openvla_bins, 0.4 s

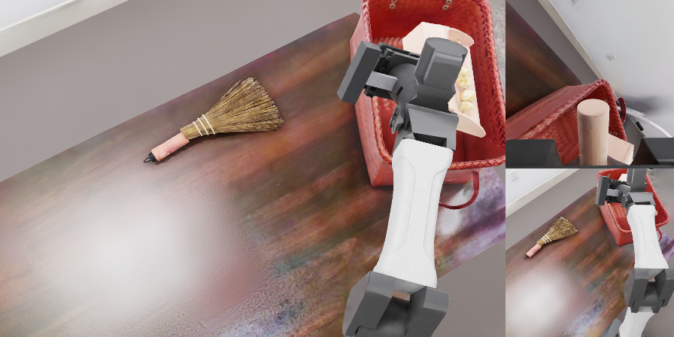R 266 -185 881, -12 -60 79, 31 -78 -54, 22. Camera 1005, 0 -33 -94

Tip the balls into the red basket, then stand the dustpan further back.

149 134 146 124 85 144 0
